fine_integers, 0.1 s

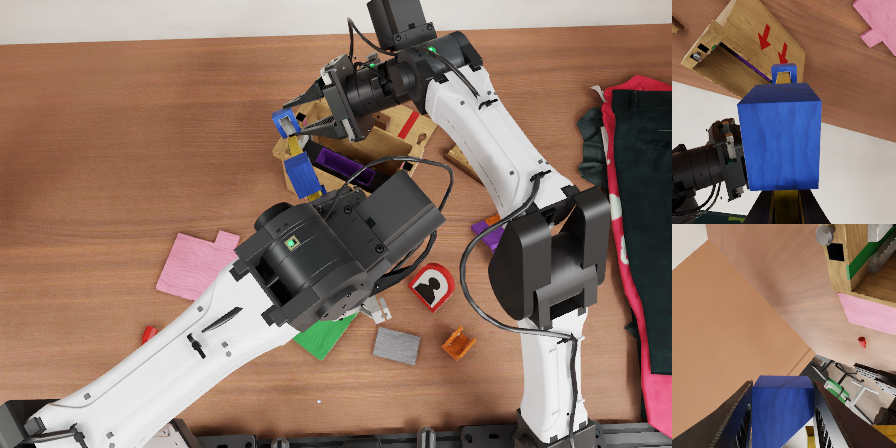R 435 68 230, -3 88 -48, -67 -37 -64, 35. L 266 40 301, 64 9 -77, -33 93 -17, 12. Camera 24 31 896, 36 -1 -93, -4 -100 0
43529,6812,22950,-19669,7420,4752,3513,26641,4045,30068,-4930,23963,-586,1188

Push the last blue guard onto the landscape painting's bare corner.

43626,6850,23248,-19661,7289,4601,0,26625,4068,30058,-4906,23970,-573,0
